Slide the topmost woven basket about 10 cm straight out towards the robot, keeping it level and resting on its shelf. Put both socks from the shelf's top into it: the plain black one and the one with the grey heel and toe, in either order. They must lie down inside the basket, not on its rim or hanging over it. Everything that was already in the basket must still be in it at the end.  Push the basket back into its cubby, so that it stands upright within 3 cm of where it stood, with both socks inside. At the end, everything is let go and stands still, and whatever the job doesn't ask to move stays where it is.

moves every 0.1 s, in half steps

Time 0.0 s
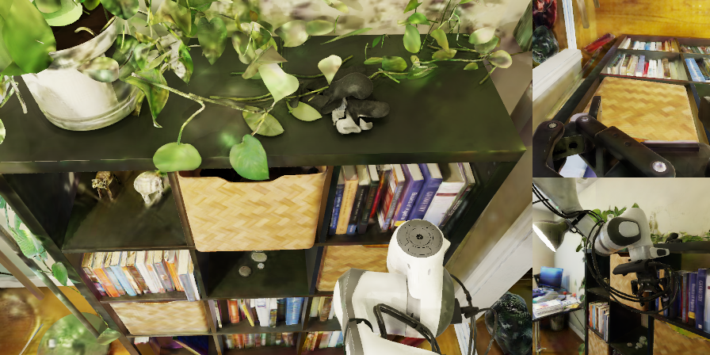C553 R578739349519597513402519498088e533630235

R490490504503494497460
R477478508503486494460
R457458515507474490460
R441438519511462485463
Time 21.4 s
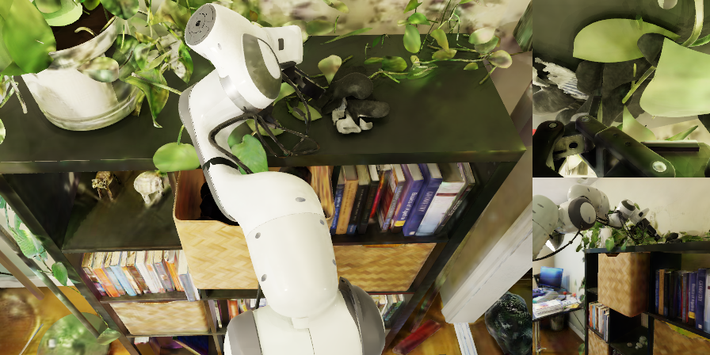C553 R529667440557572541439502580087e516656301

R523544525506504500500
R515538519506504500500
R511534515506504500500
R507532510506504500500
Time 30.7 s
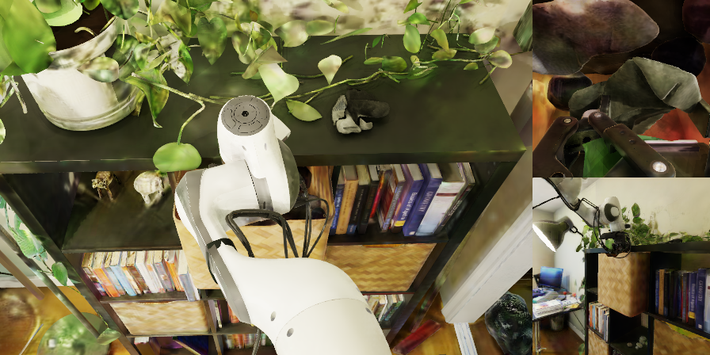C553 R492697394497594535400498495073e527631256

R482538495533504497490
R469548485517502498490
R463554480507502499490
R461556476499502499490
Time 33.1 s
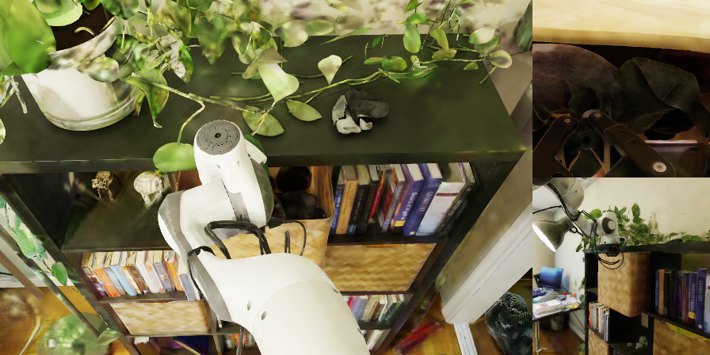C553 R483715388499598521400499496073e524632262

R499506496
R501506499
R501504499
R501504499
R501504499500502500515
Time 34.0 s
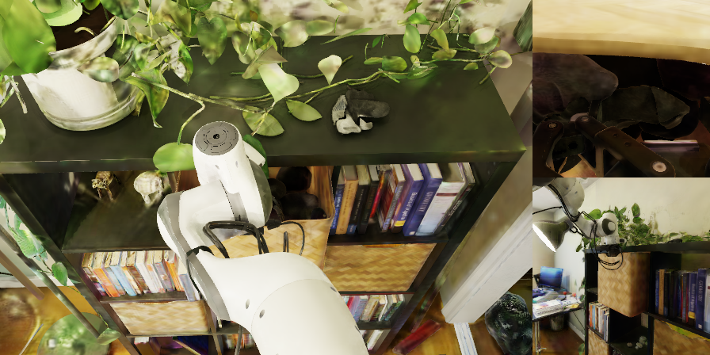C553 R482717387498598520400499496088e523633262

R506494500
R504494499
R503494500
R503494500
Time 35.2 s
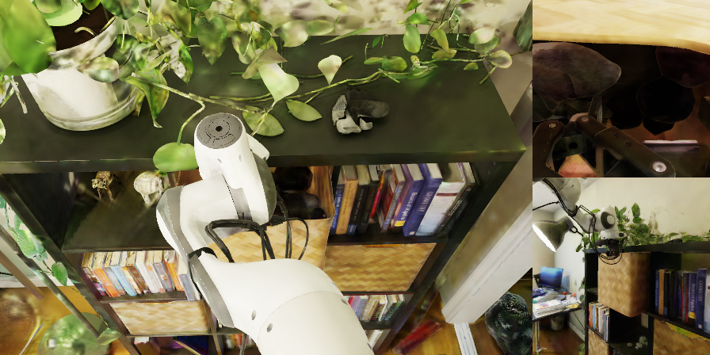C553 R484706385498598522400499497088e525631257

R517380489507498499500
R531376496511498498500
R547372500516498496500
R561368504519496496500
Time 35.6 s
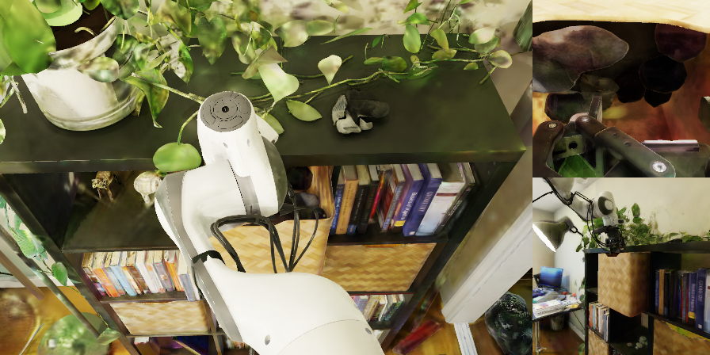C553 R488688384497596528400498499088e528630251

R569366504520496495500
R580370510523496495500
R589376516523496495500
R591404525517494495462
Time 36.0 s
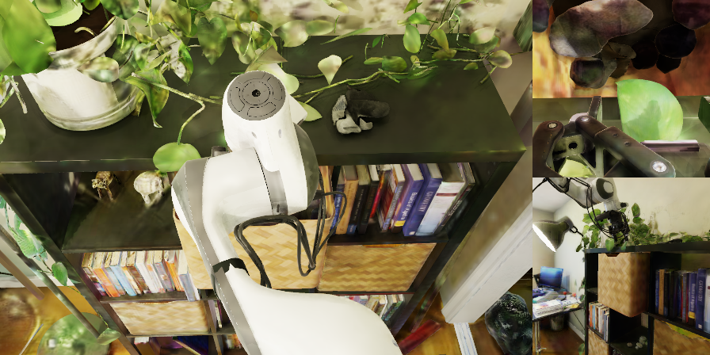C553 R499669384497592539400498499086e530630244

R594430533512494495462
R589450540509494495465
R586468549506494495474
R584476553506494497483
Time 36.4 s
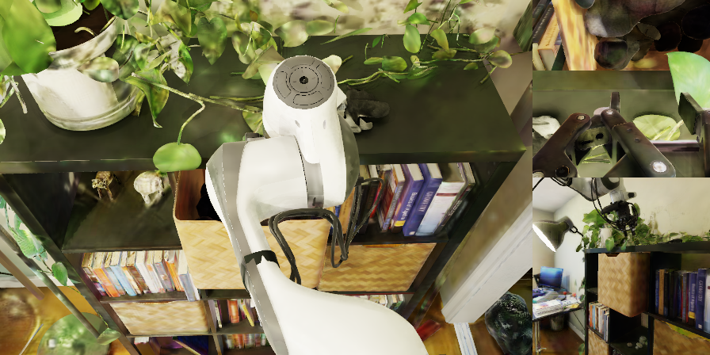C553 R513662387499590544400499499053e532630242

R583480560504494499492
R581482567506494500500
R581482573507494499500
R579482574507494499500
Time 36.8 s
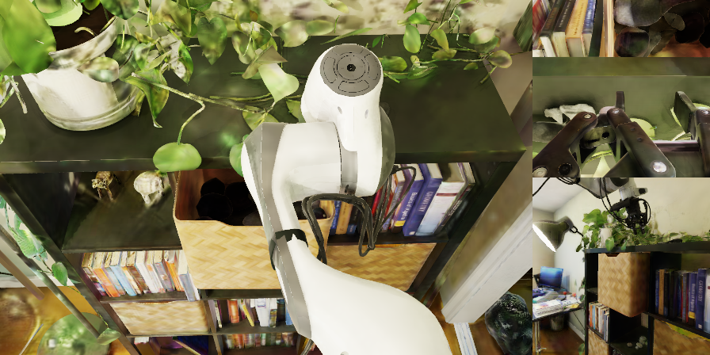C553 R527661392499589545400499499050e533630246

R579480574507494499500
R582480574508494500500
R583480575510496499500
R586480576509496498500
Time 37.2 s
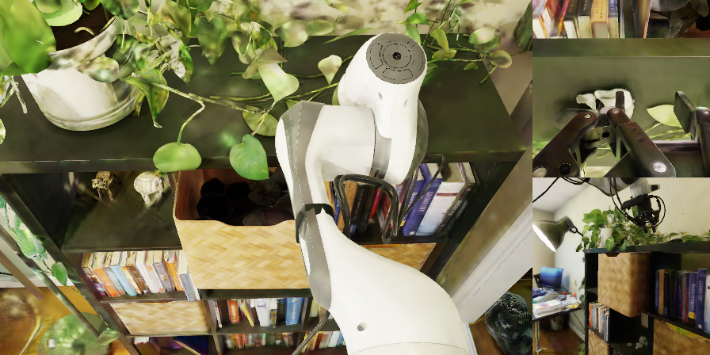C553 R540660399498588547400499499050e533631251

R585480577509494498500
R583480575509494498500
R581480575509494498500
R574482571507496496500
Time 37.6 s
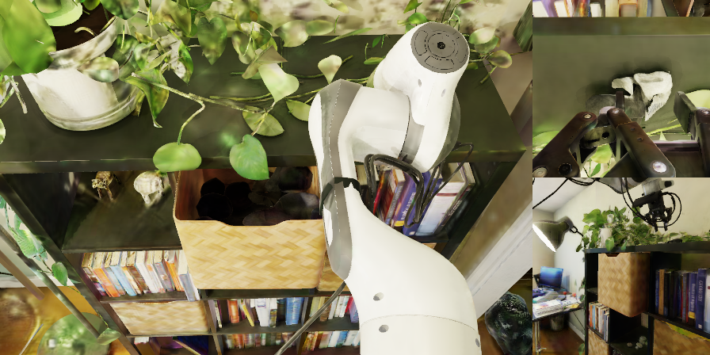C553 R552658405497587549400498499050e534632257

R564482566507496496500
R553484560506494495500
R540486553506494495500
R534486545504494496500
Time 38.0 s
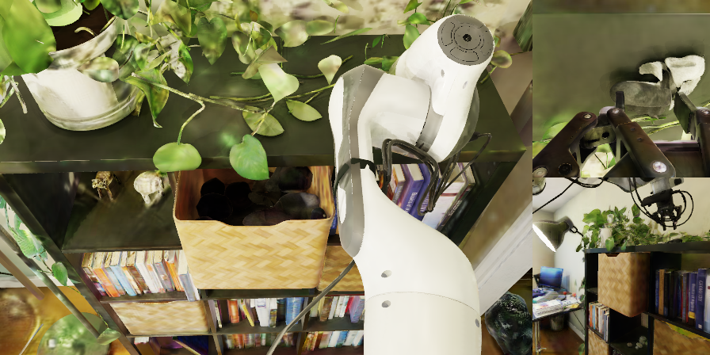C553 R560657410498586551400498499050e534633263

R528486539504494496500
R524488535503494494500
R523490533502494496500
R521490532502496496500
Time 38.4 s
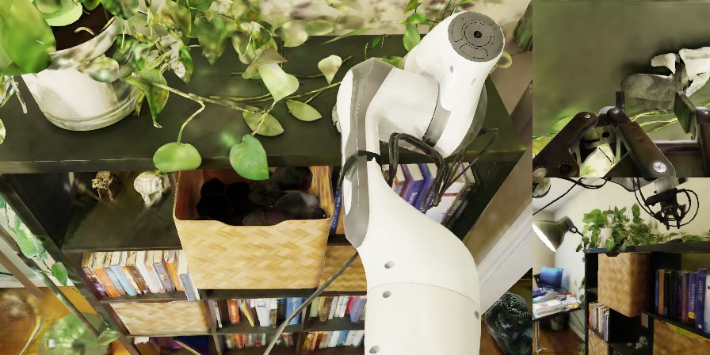C553 R564656412498585552400498499050e535634266

R520492531502496496500
R519492529502494496500
R512492525500494497500
R508492523500494497500
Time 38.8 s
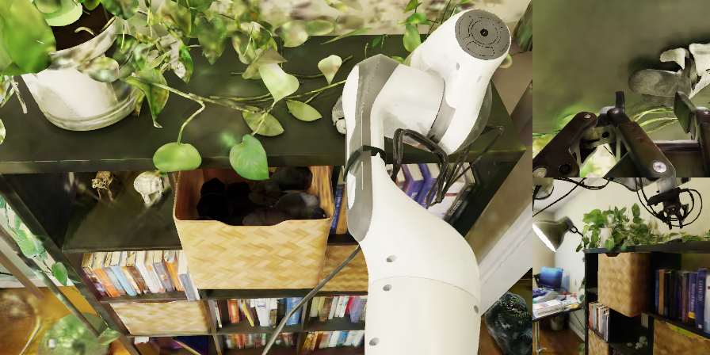C553 R566656414498585553400498499050e535634268

R505494520500494497500
R504494519500494497500
R502494517500494497500
R502494517499494496500
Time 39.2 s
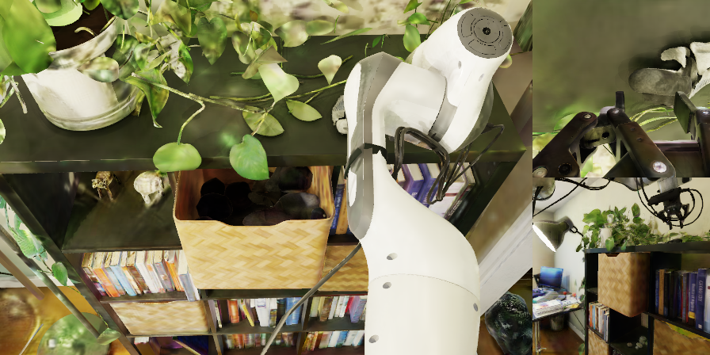C553 R566656414497585553400498498050e535634269

R502494517
R501496513
R500496508
R500498503
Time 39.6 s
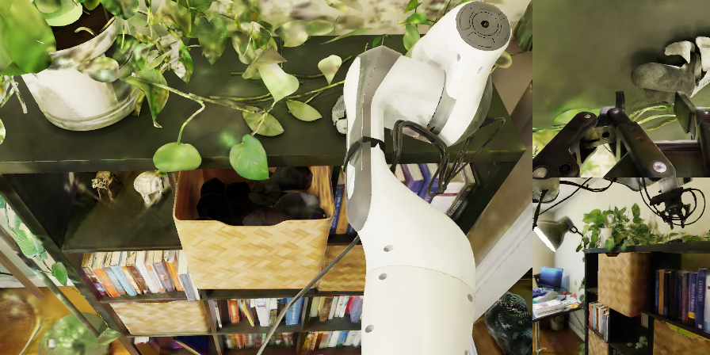C553 R566656416498585552400500496050e535635271

hold
R497498497
R497500497
R497500497
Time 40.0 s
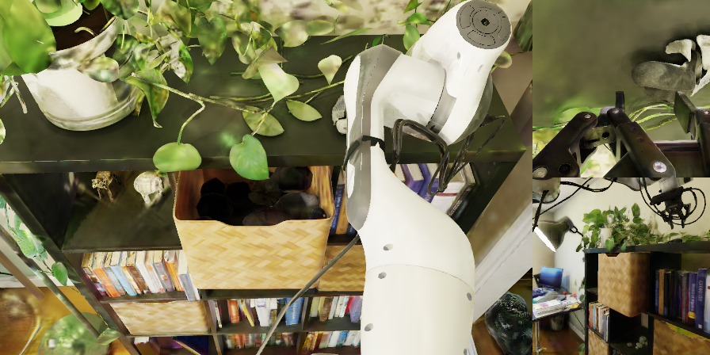C553 R567655416498585552400500496050e535636272

R497500497
R497502497
R499502496
R499502496
R499502496
R499502496
R499502496
R499502496
R499502496
R499502496
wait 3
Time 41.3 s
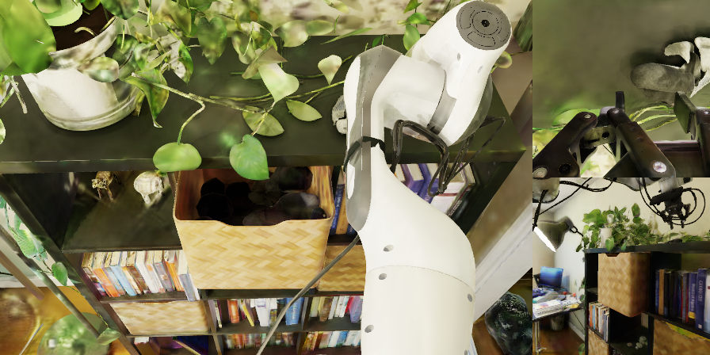C553 R566656416498585552400500496050e535635271

hold
hold
hold
hold
R499514517503504500500
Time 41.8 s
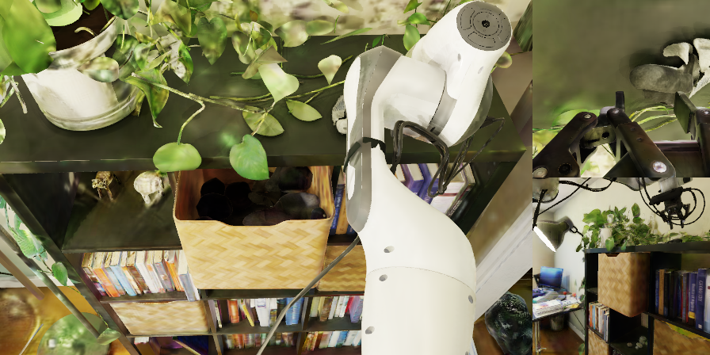C553 R566656416498585552400500496050e535635271

R499528531503506500500
R498542545503508500500
R499552555504510499500
R502548552503508497500
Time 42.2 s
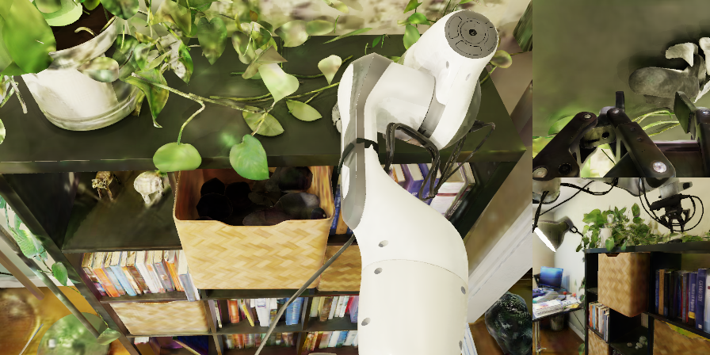C553 R565661420498585553400499499050e535636273

R504542543503506497500
R506532533
R506526524
R506524521
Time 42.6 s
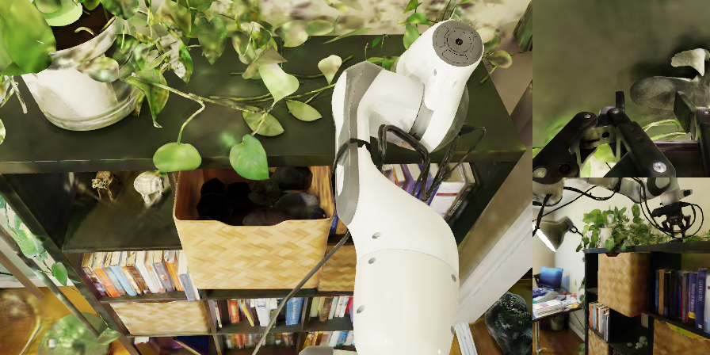C553 R565667423500585553400499500050e534637275

R503526521
R502520520
R501514518
R502508517501502499460
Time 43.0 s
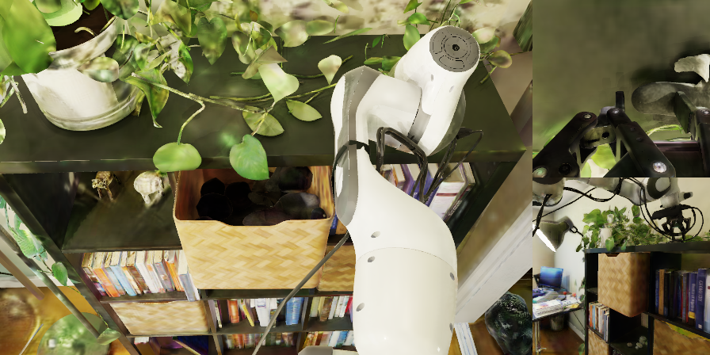C553 R565669423500585553400500500048e534637275

R501506516501502499460
R502506514501500499460
R507506510500500500462
R508506506499500499471
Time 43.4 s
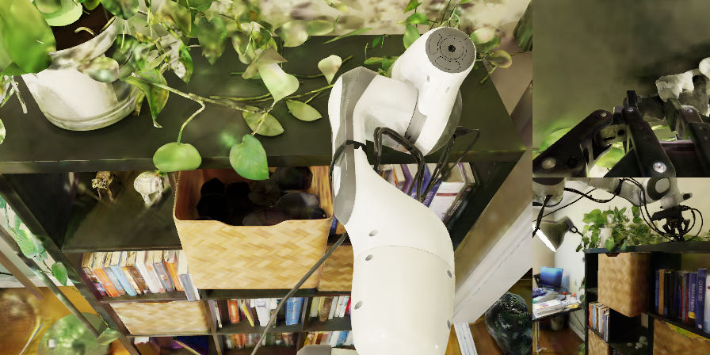C553 R565669425500584554400500501029e534637275

R507504505499500499471
R507504505499500499471
R506504503
R506504503
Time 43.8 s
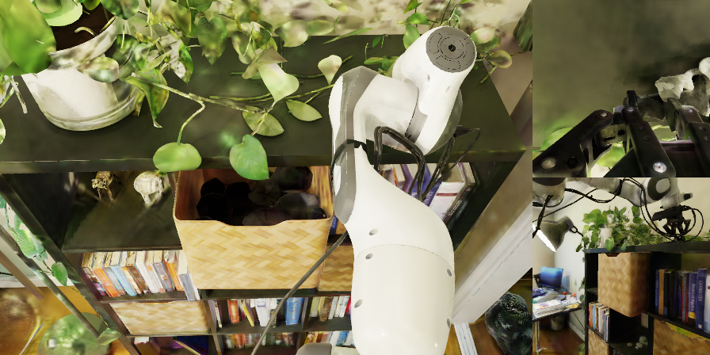C553 R565669425500584554400500501029e534637276

R503504500
R501504499
R499482493
R496462487
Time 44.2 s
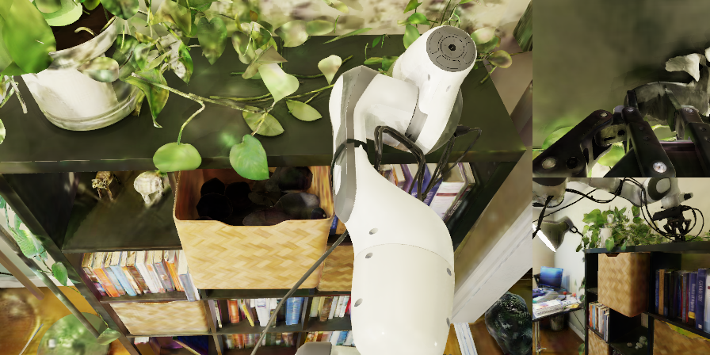C553 R566669426501584554400500501029e534637276

R491434478
R487410471
R484398468
R486400467
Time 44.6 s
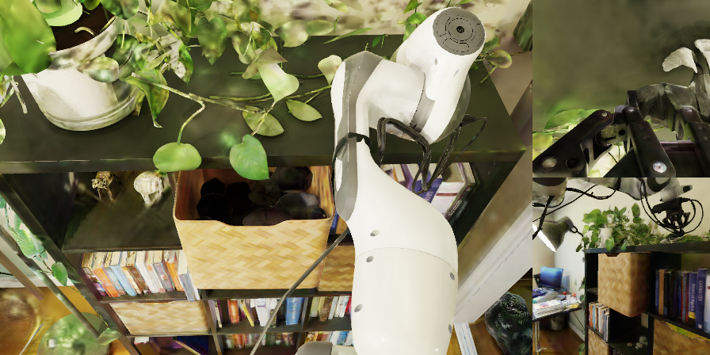C553 R564659424500584554400500500028e534637276

R490426471
R494452479
R498472483
R499482484
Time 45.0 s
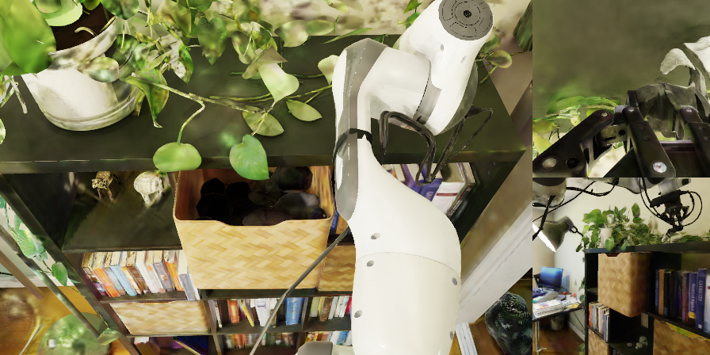C553 R564654422500584554400500500028e534637276

R498484486
R498482486
R498484489
R499486490
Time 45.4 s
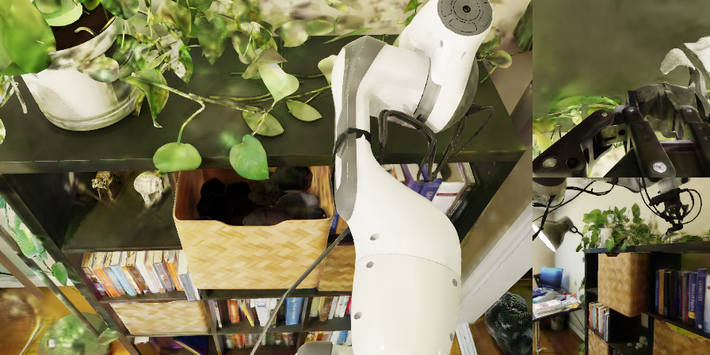C553 R564652421501584554400500501028e534637276

R499492493
R499498496
hold
hold
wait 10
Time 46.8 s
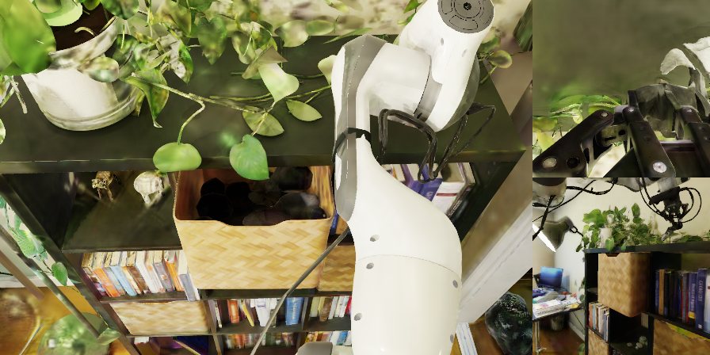C553 R563652421501585553400500501028e534637276

hold
hold
hold
hold
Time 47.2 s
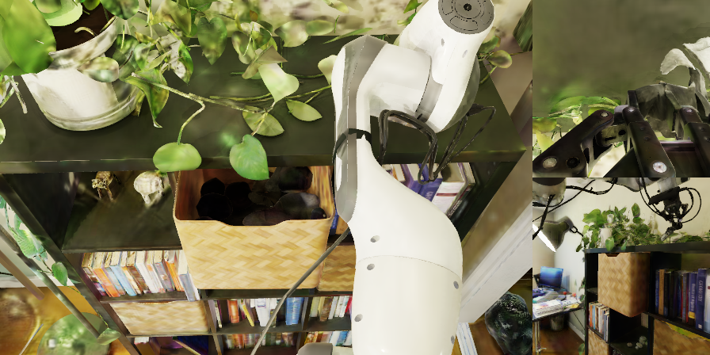C553 R563652421501585553400500501028e534637275

hold
R482498484
R465498465497498500490
R445496447
R432494435496498501490
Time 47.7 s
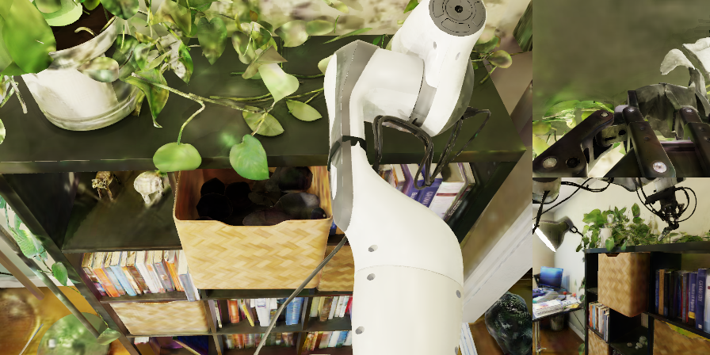C553 R559652416501585552400501500028e534635271

R426496426
R447500443
R447504443496498501490
R444506443
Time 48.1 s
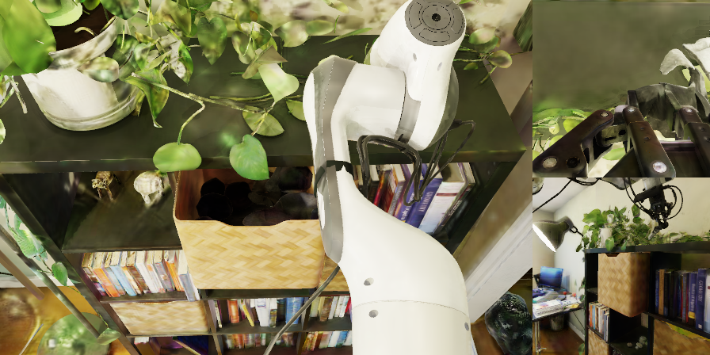C553 R549650408500586550400501499028e533632261

R435506438494498503490
R448506450
R445504450496500501490
R443506450494500500490
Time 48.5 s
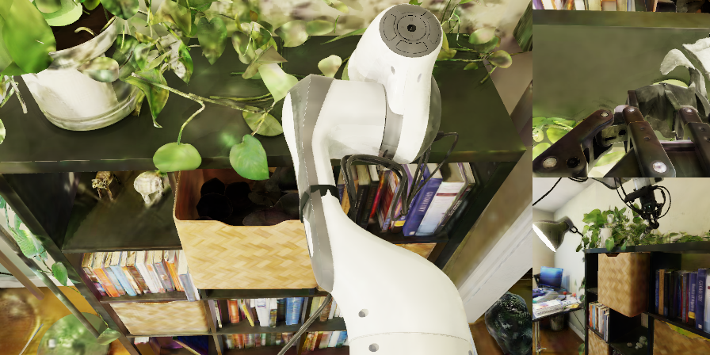C553 R540650400499587549400501497028e533631254

R430506445493500501490
R445504458
R444504460
R441506459494502500490
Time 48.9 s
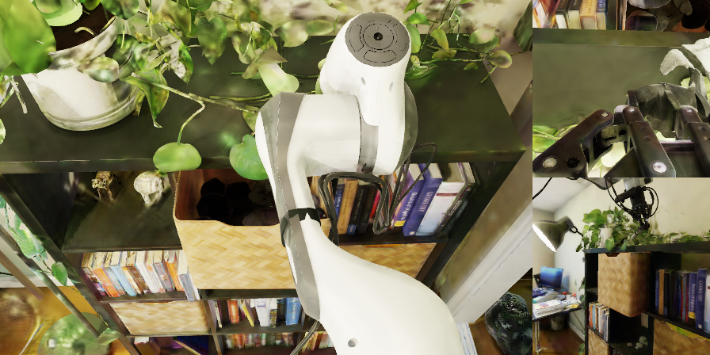C553 R530651394499588547400500496028e532630249

R430508456493502501490
R445506467493502501490
R442504469493502501490
R439504469494502500490
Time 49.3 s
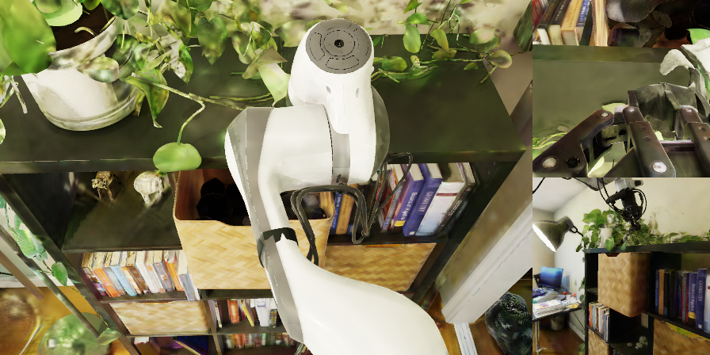C553 R519651388499590544400501496028e532630245

R428504466493502501490
R444504475
R443506474
R440508474494504500490
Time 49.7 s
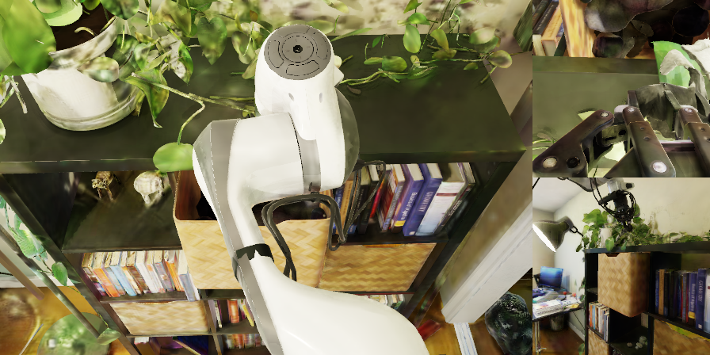C553 R508652384499591542400500496028e531630244

R429510467493504501490
R444508475494502500490
R450524478496502501490
R453542481493502501490
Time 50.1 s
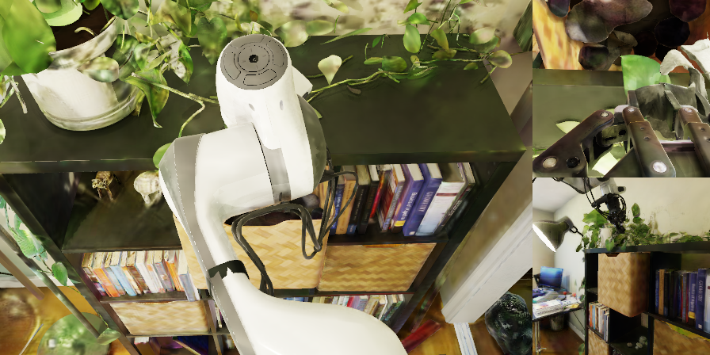C553 R498654379499592540400501496028e530630242

R454550483493502501490
R462564491
R472576499
R483570505
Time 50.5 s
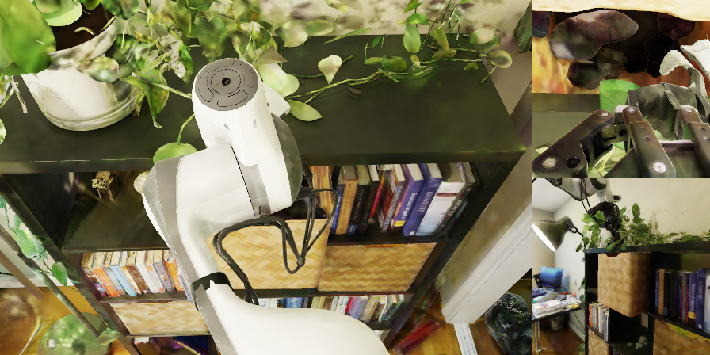C553 R491664377500593536400501496027e529630242

R490576507500502503490
R491580508
R494570508
R493574510
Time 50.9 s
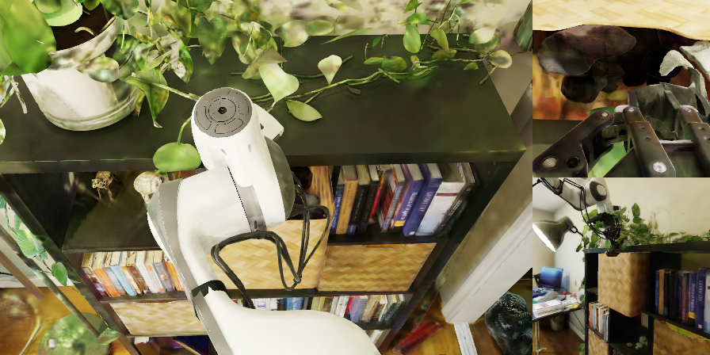C553 R490677377500594534400501496027e529630241

R494578511501502504490
R494568511
R495568513497502503490
R497568517494502503490
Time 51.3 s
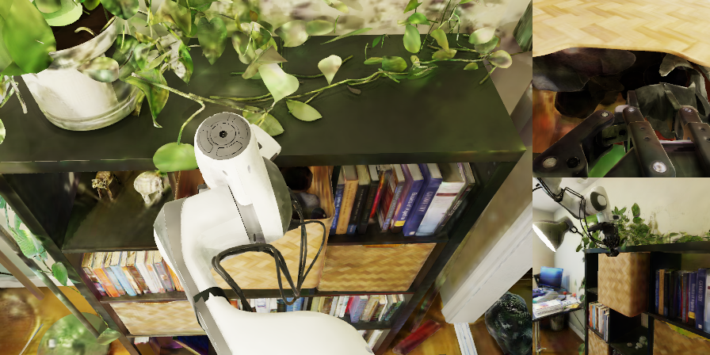C553 R489688376500595533400502496027e529630241

R496548520494502503490
R495548527493504504490
R495544530493504504490
R495544530491504505490
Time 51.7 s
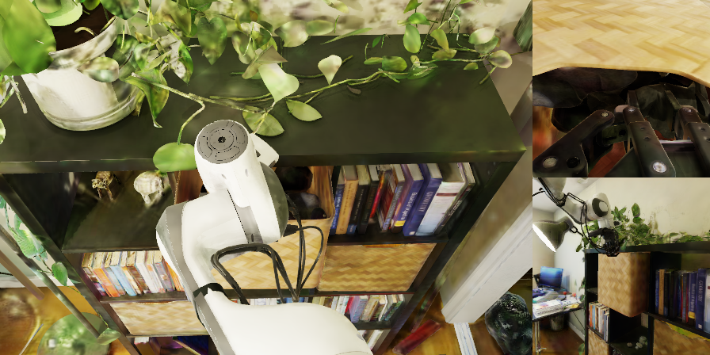C553 R489696376501596528400503496027e529630244

R495534530494502505490
R496528528494502505490
R496522528495502507490
R496518528495502507490
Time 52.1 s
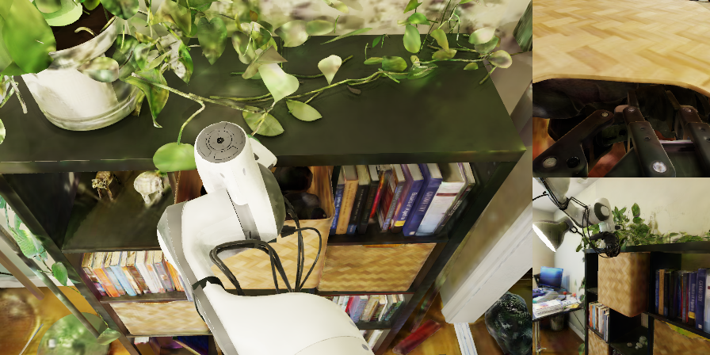C553 R489701377502597525400503496027e528630247

R496518528495502507490
R496518528495502507490
R495516530495502507490
R495514530495502507490
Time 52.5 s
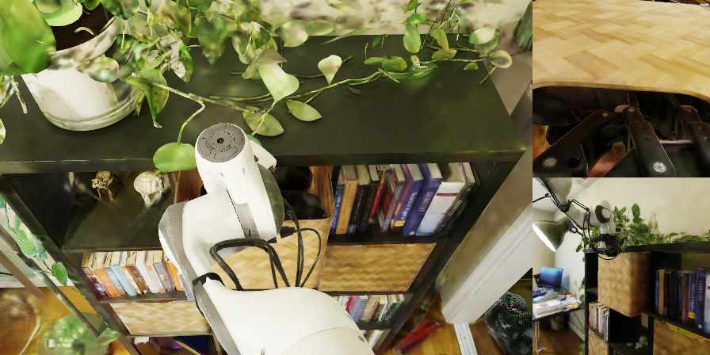C553 R489704377503597523400504496027e527630249

R495508530497502508490
R493502528497502508490
R493498528500502508490
R495496527500502508490
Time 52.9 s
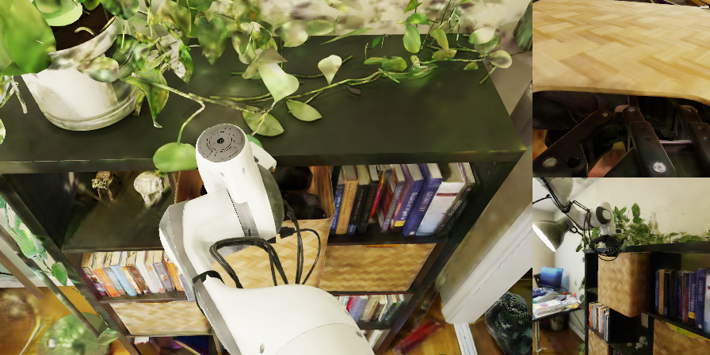C553 R489706377503598522400504497027e527630250

R495494527500502508490
R495494527500502508490
R496496525500500506490
R496498520
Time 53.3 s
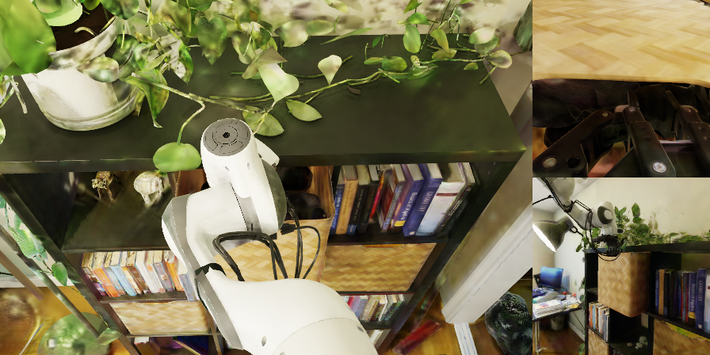C553 R489705380500598522400501498027e527630251

R495500513
R496500504
hold
R499498496
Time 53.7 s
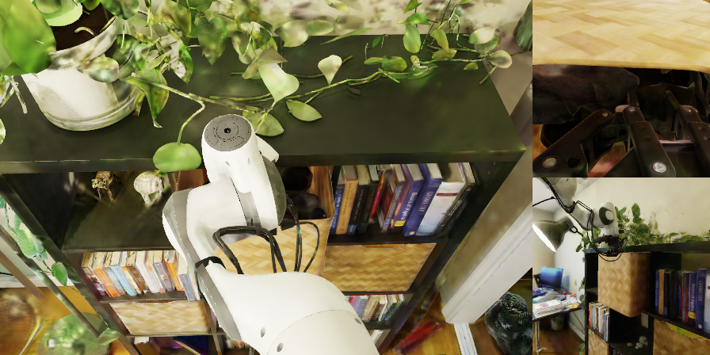C553 R489705381500598521400500497027e526631253

R499498496
R500498494
R502500496
R502500496
R502500496
R502500496
R502500496
R502500496
R502500496
R502500496
R502500496
R502500496
R502502496
R502502496
R502502496
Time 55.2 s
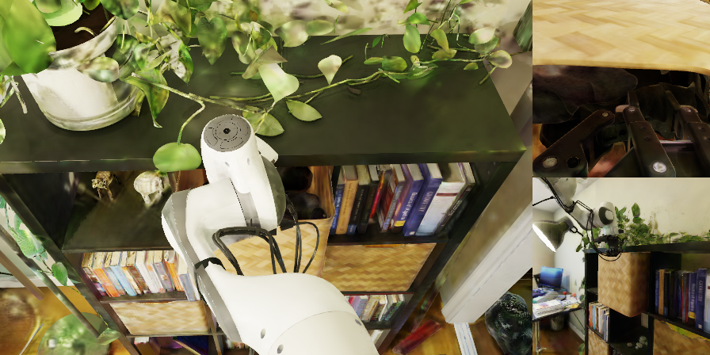C553 R488705381500598522400500497027e527631253

hold
hold
hold
hold
hold
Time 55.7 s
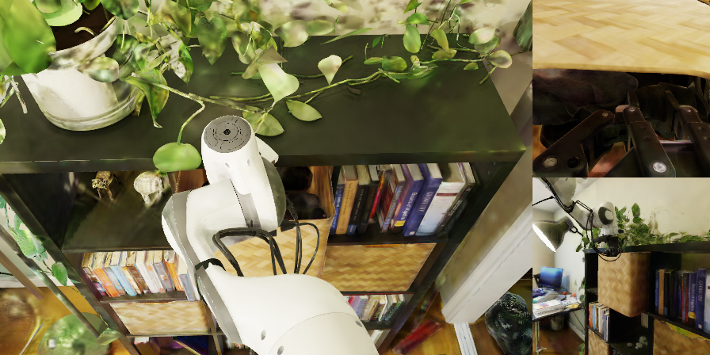C553 R488705380500598521400500497027e527631252

R501500501500500500521
R501500501500500500521
R501500501500500500521
R500500500500500500514
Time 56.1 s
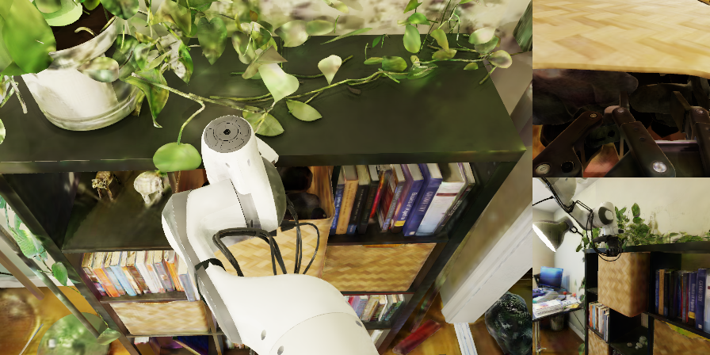C553 R489705381500598521400500497045e527631252

R500500500500500500505
hold
hold
hold
